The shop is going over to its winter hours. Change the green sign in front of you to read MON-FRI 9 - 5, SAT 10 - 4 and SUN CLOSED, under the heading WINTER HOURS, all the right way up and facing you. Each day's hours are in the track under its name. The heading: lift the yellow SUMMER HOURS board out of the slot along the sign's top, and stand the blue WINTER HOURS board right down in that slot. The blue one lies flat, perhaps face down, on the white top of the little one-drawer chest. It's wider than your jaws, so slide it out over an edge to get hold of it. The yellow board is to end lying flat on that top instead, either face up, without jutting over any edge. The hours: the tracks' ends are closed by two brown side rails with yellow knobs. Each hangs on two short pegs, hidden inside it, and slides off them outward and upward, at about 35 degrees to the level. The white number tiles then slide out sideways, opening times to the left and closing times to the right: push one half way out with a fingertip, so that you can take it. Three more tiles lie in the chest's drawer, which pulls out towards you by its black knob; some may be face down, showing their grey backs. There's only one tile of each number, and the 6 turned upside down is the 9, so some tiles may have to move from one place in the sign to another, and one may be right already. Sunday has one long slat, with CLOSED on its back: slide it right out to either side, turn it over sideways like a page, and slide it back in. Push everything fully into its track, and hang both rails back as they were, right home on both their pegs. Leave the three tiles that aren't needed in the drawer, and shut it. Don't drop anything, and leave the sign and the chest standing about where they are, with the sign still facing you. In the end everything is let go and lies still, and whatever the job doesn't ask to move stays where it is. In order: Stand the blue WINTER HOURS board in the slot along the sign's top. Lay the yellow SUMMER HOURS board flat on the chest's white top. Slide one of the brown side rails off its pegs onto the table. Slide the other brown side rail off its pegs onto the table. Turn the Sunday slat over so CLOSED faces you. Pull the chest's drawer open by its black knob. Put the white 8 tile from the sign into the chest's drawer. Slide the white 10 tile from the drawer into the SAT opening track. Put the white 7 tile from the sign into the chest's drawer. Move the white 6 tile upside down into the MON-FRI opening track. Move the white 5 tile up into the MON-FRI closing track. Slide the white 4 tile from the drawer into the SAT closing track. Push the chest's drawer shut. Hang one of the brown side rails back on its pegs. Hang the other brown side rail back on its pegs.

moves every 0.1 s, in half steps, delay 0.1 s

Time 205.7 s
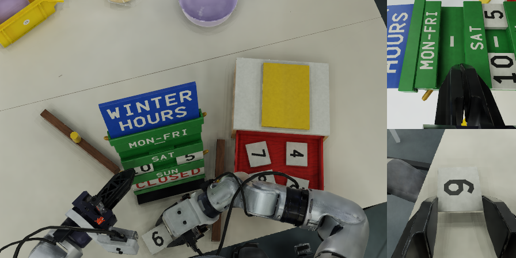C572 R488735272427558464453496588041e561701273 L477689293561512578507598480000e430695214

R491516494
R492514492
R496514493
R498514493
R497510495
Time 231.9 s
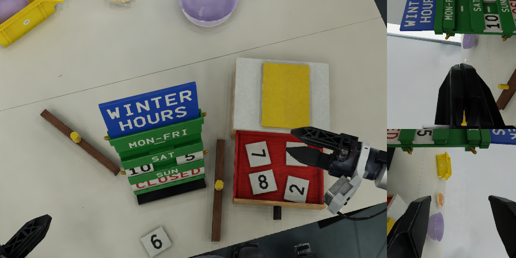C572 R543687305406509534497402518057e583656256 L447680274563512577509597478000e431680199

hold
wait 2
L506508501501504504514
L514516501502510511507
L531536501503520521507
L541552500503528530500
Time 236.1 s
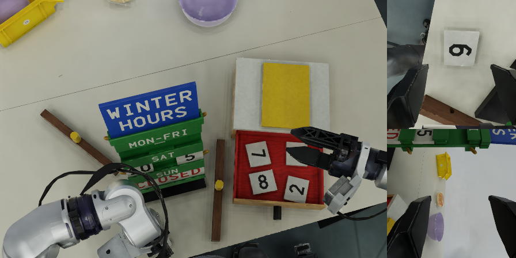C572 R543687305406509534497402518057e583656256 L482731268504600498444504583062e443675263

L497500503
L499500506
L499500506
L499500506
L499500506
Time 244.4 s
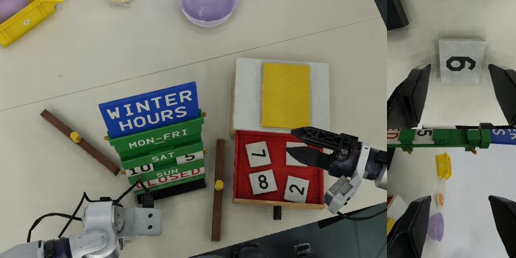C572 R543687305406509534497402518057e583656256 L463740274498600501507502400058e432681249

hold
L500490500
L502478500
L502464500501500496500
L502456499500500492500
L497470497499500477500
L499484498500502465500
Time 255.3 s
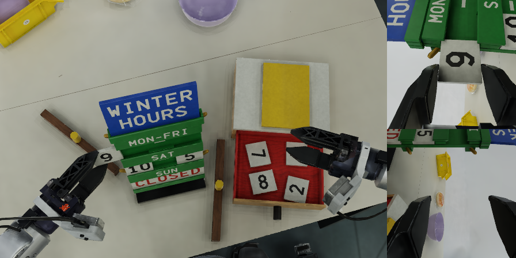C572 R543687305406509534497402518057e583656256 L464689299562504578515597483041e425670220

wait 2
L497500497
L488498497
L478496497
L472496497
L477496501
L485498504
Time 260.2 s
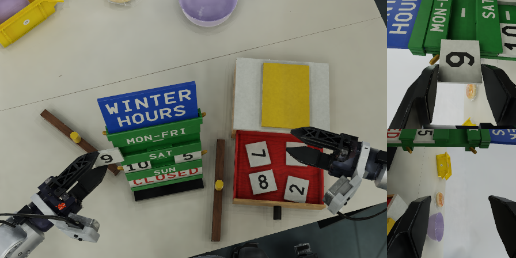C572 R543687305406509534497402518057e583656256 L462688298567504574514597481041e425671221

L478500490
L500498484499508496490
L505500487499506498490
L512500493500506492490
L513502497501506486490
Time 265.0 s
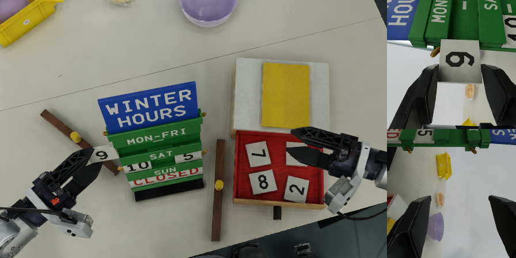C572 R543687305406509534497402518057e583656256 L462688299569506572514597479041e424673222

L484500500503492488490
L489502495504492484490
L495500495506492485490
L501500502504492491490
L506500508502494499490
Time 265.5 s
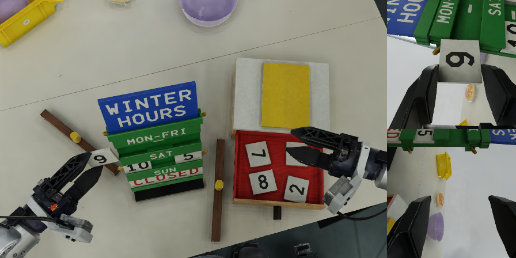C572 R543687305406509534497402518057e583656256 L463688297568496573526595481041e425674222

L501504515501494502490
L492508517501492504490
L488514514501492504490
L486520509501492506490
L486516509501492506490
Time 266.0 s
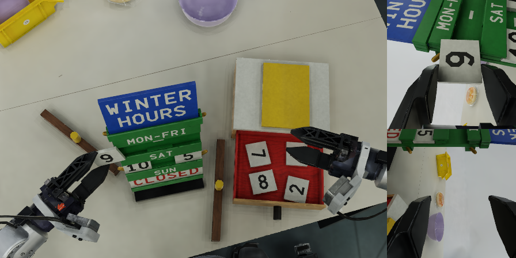C572 R543687305406509534497402518057e583656256 L465688298568494573527595483041e425675222

L486514509499492506490
L487510509498494510490
L487508511497494514490
L489506512495494519490
L491502512495494521490
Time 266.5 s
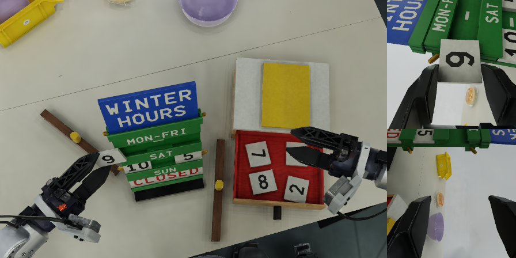C572 R543687305406509534497402518057e583656256 L465689298569498572522596481041e425675222

L493500513495494519490
L493498513496494516490
L489498512498494510490
L487498513499492506490
L485500513501492504490
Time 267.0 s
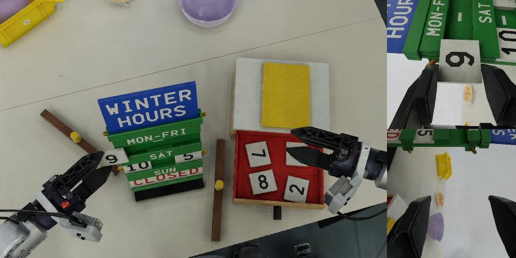C572 R543687305406509534497402518057e583656256 L466689298570506571514597478041e425673222

L485500513501492504490
L485500511501492504490
L485500513501492504490
L485500511501494502490
L487500509501494502490
L492500506
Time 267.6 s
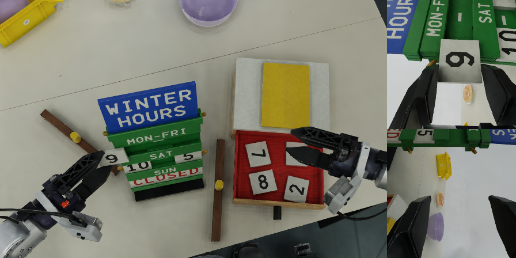C572 R543687305406509534497402518057e583656256 L466689298570507571513597478041e425672222

L492500506
L493500504
L496502501
hold
hold
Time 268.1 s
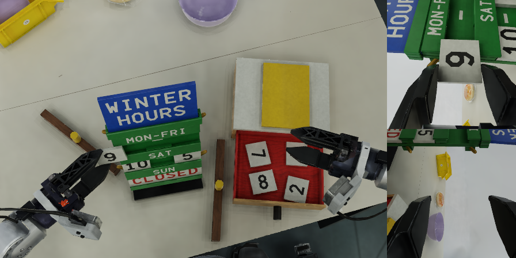C572 R543687305406509534497402518057e583656256 L466688299569507572513597479041e425672222

L492500500
L486500499
L478498497
L472498495
L473498493
L477496494
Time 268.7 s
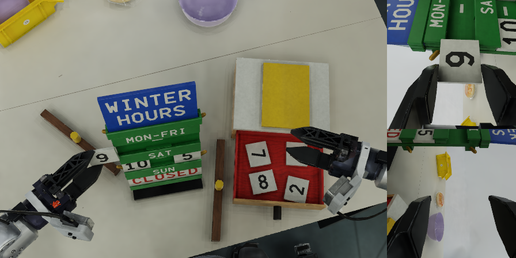C572 R543687305406509534497402518057e583656256 L459688300565508575512597480041e425672222

L499496487499508496490
L510494486499510494490
L514496493501506488490
L515496496504504483490
L518498500506502477490
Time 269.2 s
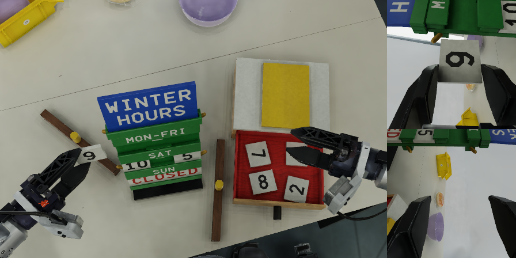C572 R543687305406509534497402518057e583656256 L457688300565505576515597481041e425672222

L522498501506502477490
L527500498504504484490
L532502495502508492490
L530504495499510498490
L524506495499510498490
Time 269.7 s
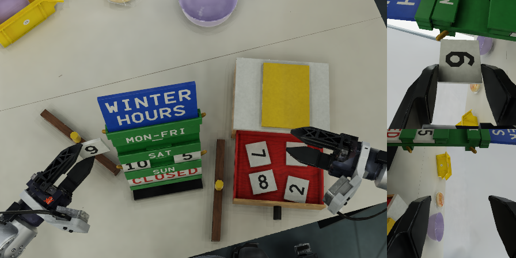C572 R543687305406509534497402518057e583656256 L458688302563496578524596485041e425676222

L518510492499508498490
L517516488499508498490
L517512488499508498490
L517508488499508498490
L519502490498510501490
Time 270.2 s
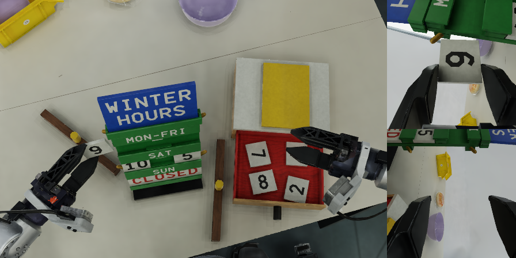C572 R543687305406509534497402518057e583656256 L459690302563496577524596485041e425677223

L521500491495510505490
L523498491493512511490
L523496491493510513490
L527494490493512511490
L525494490494510509490
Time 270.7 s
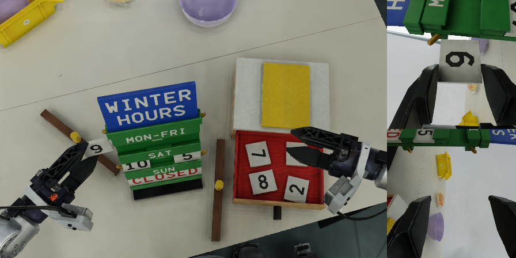C572 R543687305406509534497402518057e583656256 L460689302564505577515597482041e424675223

L523496489495510503490
L519498488498510500490
L519498488499510498490
L519498490499510498490
L519498490499508498490
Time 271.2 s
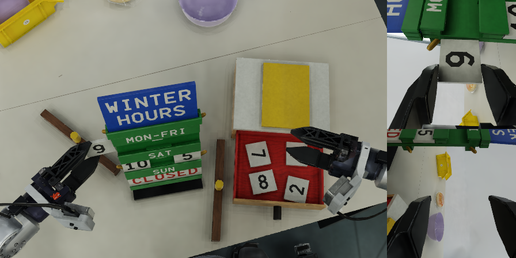C572 R543687305406509534497402518057e583656256 L461689302565508576511597480041e424674223

L514498491499506496490
L513498491499506496490
L512498493499506498490
L512498493500506498490
L510498492
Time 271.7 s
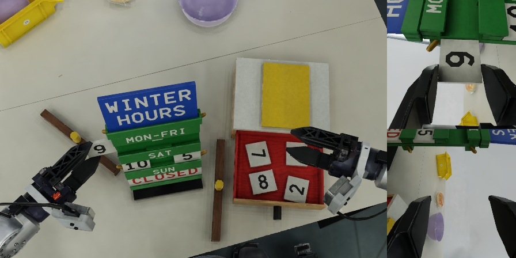C572 R543687305406509534497402518057e583656256 L461689302565508576512597480041e424674223

L510498494
L510498494
L505500497
hold
hold
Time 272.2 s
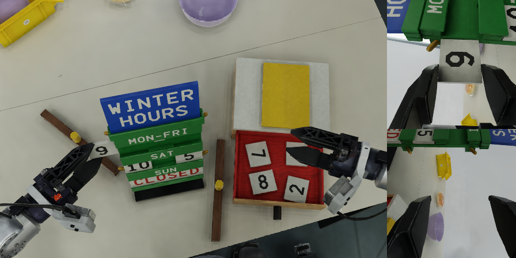C572 R543687305406509534497402518057e583656256 L462689302566507575512597480041e424674223

L499500498
L494498499
L488498497
L482496498
L484496500
L485496504500494500490
L482498508501488494490
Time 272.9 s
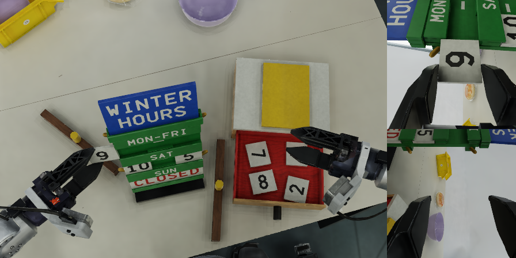C572 R543687305406509534497402518057e583656256 L462688299570506571513597479041e424674223

L485498504503488488490
L489498502506486485490
L495496503508486485490
L498498508506488493490
L503500513504492501490
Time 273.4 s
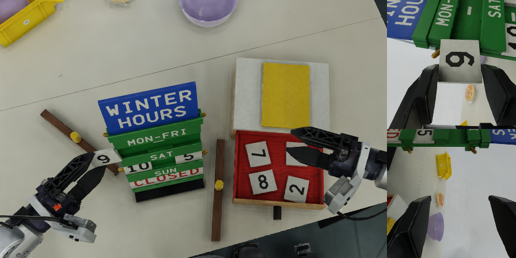C572 R543687305406509534497402518057e583656256 L463688298567497574525595482041e425674222

L499502514503494503490
L494508515501494504490
L488514514501494506490
L487520511501492506490
L486520509498492508490
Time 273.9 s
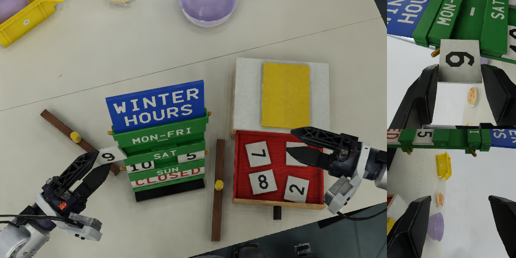C572 R543687305406509534497402518057e583656256 L465688299567494574527595484041e425675222

L488514507498494508490
L492512508497496512490
L494510509494496515490
L496508509493498519490
L498508508492498523490
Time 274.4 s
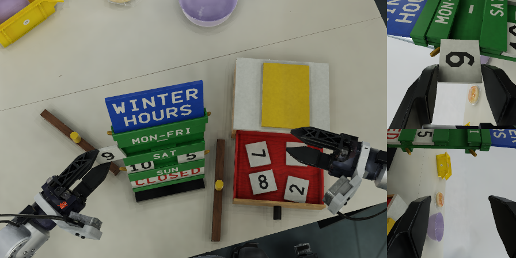C572 R543687305406509534497402518057e583656256 L465687299568497574522596484041e425675222

L498508508493498521490
L496508507493496521490
L494512507492496515490
L492514506493496511490
L492514506494496507490
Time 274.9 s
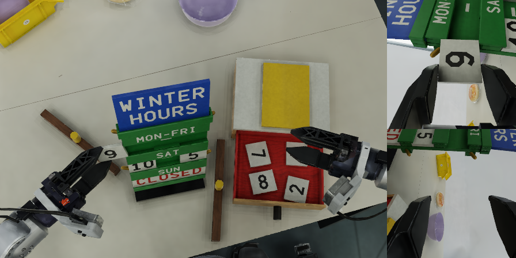C572 R543687305406509534497402518057e583656256 L466686299568503573515597482041e425672222

L490516506496496507490
L490516506496496507490
L490516506496496507490
L490516506494496507490
L490514506494496507490
L490516506496496507490
L490516506497494505490
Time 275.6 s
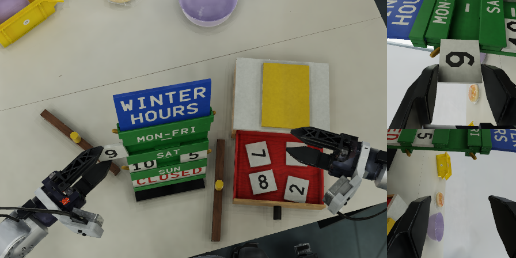C572 R543687305406509534497402518057e583656256 L466686300569504573514597482041e425672222

L488516505497494505490
L488516505496494507490
L490514506496496507490
L490514506496496507490
L489514503496496507490
L485514503496496507490
L483512502497496505490
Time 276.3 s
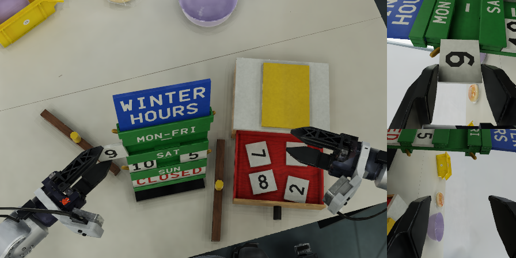C572 R543687305406509534497402518057e583656256 L466686299568504573514597481041e425672222

L484512500497496505490
L484510500497496505490
L484508500497496505490
L486506499
L486504499
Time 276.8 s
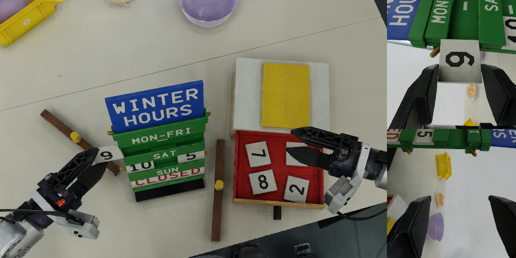C572 R543687305406509534497402518057e583656256 L464687299567506574513597480041e425671221

L488502499
L488502497
L484500496
L483498496
L478498497
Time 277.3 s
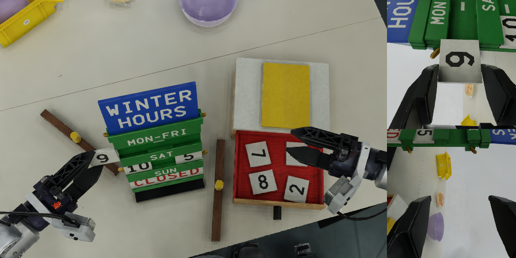C572 R543687305406509534497402518057e583656256 L463688297569507572512597478041e425670221

L471498501501494502490
L465498508501490502490
L467496508503490503490
L465498508503490503490
L469498509501490504490
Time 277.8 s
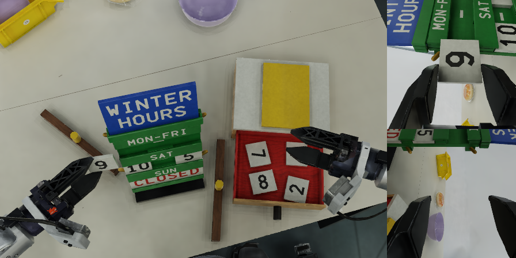C572 R543687305406509534497402518057e583656256 L462687295571507570513597478041e425670220

L473498510501490504490
L477498511501490502490
L478498513501490502490
L478498513501490502490
L478498513501490502490
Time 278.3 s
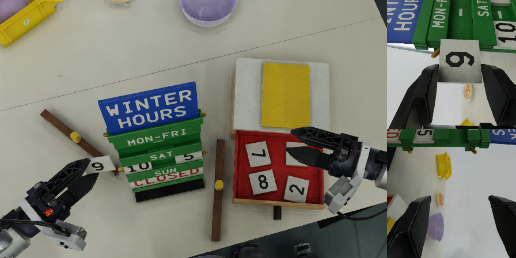C572 R543687305406509534497402518057e583656256 L461688295570508571512597478041e425669220

L483498512502492500490
L488498507502494500490
L495498505
hold
hold
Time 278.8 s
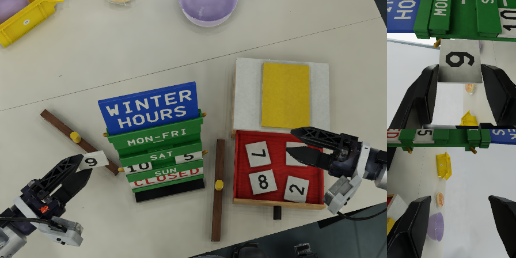C572 R543687305406509534497402518057e583656256 L458687297567508573512597479041e425670220

hold
hold
Le498528491
Le499556485
L500490502e502576484
L497480503507500504490e509578490
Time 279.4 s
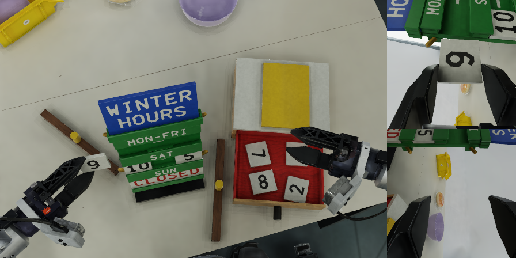C572 R543687305406509534497402518057e583656256 L459688296568508573512597478041e425677219

L496492501e514584493
L493506496e521590497
L491512496496496501490e529592501
L491510494e535594509
L493508494e534578512
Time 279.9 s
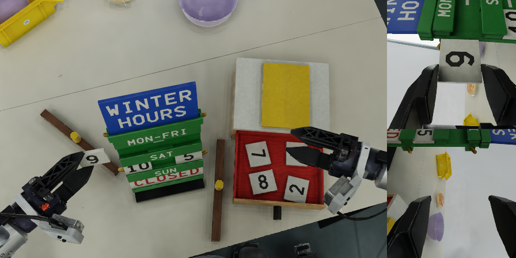C572 R543687305406509534497402518057e583656256 L459686297568506573513597480041e428691219

L493508496
L497506497
L500506500
L502504500
hold
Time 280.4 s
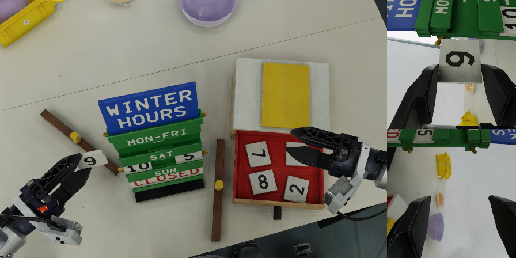C572 R543687305406509534497402518057e583656256 L458687297567507574512597479041e431698220

hold
hold
hold
hold
hold
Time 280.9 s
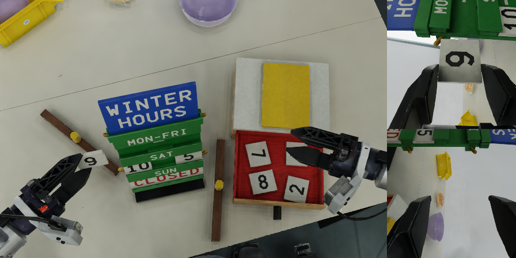C572 R543687305406509534497402518057e583656256 L458687297567508574512597479041e432699221

L504502501501498494490
L507502504505496489490
L511504505507494481490
L511504507507492479490
L509504504506494485490
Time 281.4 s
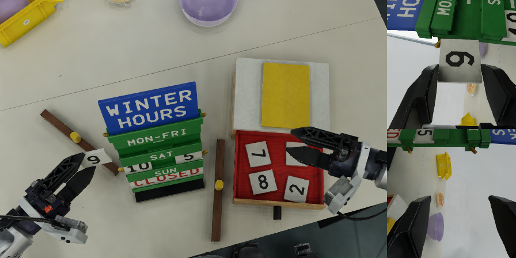C572 R543687305406509534497402518057e583656256 L460688298565499576522596483041e433702220

L505502503501498494490
hold
hold
hold
hold
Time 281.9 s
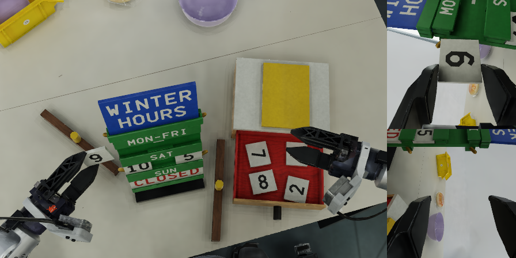C572 R543687305406509534497402518057e583656256 L460688298564496577525596484041e435704220

hold
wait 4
L504502501
L510502502
L514504503
L516506504
